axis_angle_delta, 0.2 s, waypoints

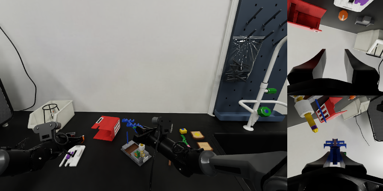R 468 -5 180, 77 63 -6, -56 72 40, 20. L 468 308 126, 93 5 -36, -14 96 -23, 32. Camera -1 -16 531, 92 0 -39, 0 -100 0

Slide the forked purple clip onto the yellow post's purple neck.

right position: 0.7 -0.8 -0.7; rotation: -0.56 -0.82 0.12 4.2; gripper: 0.0
left position: 0.3 1.3 -2.6; rotation: 0.98 0.09 -0.18 5.3; gripper: 3.1
